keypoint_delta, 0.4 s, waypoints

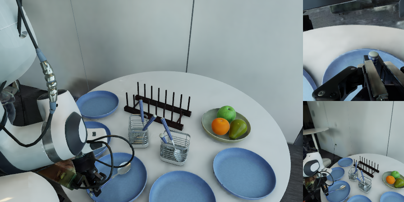R -176 647 395, 18 97 -15, -84 23 50, 15. Camera 710, 0 60 80, 100 0 0

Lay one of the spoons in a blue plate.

R498508493488503505512497491
